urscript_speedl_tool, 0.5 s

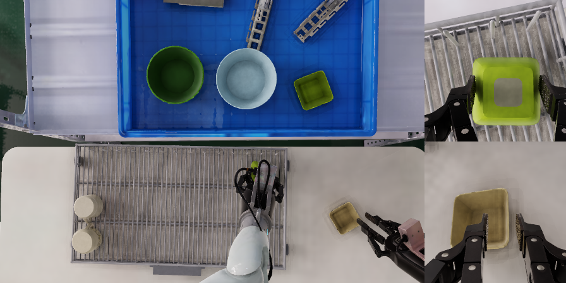R 351 1302 -123, -55 67 50, 82 31 48, 25. L 83 1313 -1, 12 86 49, 98 -1 -22, 58. Camera 1366, -4 100 7, 100 4 0

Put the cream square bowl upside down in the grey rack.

speedl(in_tool([-0.014, 0.011, 0.060, 0.00, 0.00, 0.00]), a=5) # right
rq_move(186) # right
speedl(in_tool([-0.002, 0.001, 0.001, 0.00, 0.00, 0.00]), a=5) # left
rq_move(58) # left
